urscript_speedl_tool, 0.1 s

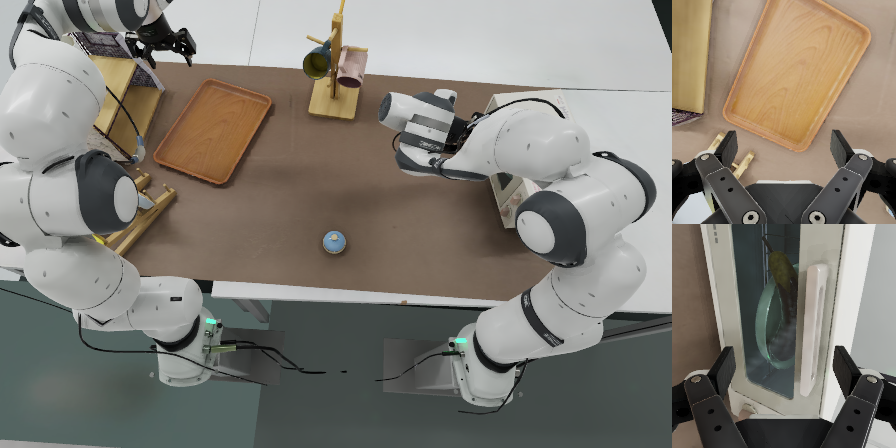R 426 901 652, 87 48 8, 48 -88 6, 80. L -405 759 771, 0 100 9, 100 -1 9, 88. Camera 1077, 1 92 40, 100 -2 0

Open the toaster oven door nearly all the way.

speedl(in_tool([0.000, 0.000, 0.000, 0.00, 0.00, 0.00]), a=5) # right
rq_move(22) # right
speedl(in_tool([0.000, 0.000, 0.000, 0.00, 0.00, 0.00]), a=5) # left
rq_move(0) # left
